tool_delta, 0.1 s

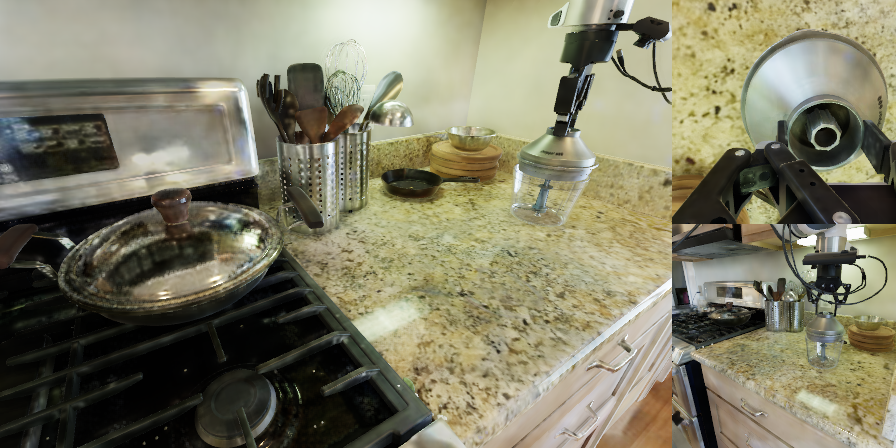R 438 132 647, 0 100 -1, -70 -1 -71, 57. Camera 323, 0 46 89, 100 1 0

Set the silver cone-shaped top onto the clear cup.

R498498506501499500460
